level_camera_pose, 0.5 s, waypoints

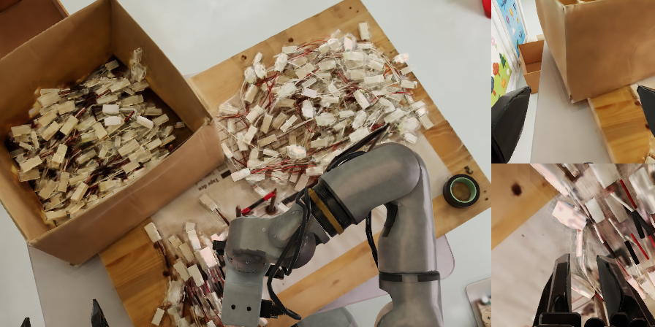R 3 833 84, -1 100 -9, -99 0 14, 21. L -232 727 13, -24 32 92, 97 -1 26, 82. Camera 873, 0 96 29, 100 0 0
R501708271499600491401500514021 L442682253476532592597499526082

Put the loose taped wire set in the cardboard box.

R501715271499600492401501513000
